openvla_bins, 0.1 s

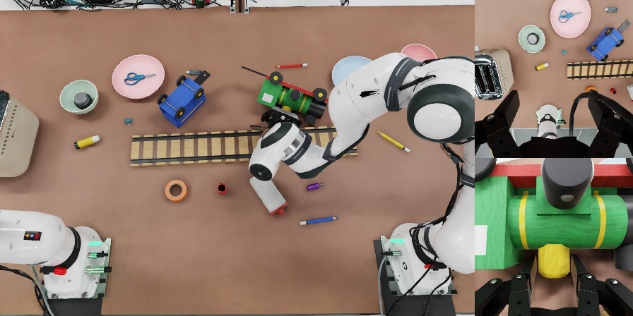R 173 -165 1145, 31 -59 74, 92 38 -8, 45. L -467 -382 683, 1 36 93, 100 -1 -1, 87. Camera 1035, -1 -36 -93

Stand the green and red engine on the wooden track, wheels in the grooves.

128 128 128 128 128 128 130 128 128 128 128 128 128 254
